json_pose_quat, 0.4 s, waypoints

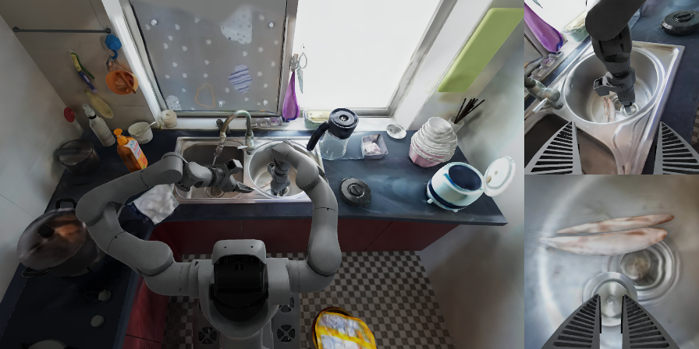R 567 -171 28, 0 0 -100, 50 -86 0, 30. L 463 0 354, 46 -51 -73, -86 -47 -21, 110. Camera -195 -36 1329, 57 -3 -82, -2 -100 2
{"right": {"position": [0.567, -0.171, 0.028], "rotation": [0.001, 0.965, 0.261, 0.000], "gripper": 0.030}, "left": {"position": [0.463, 0.000, 0.354], "rotation": [0.094, 0.779, -0.507, 0.355], "gripper": 0.110}}

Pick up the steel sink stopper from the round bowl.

{"right": {"position": [0.567, -0.171, 0.020], "rotation": [0.001, 0.965, 0.261, -0.001], "gripper": 0.031}, "left": {"position": [0.462, 0.001, 0.353], "rotation": [0.096, 0.782, -0.501, 0.359]}}
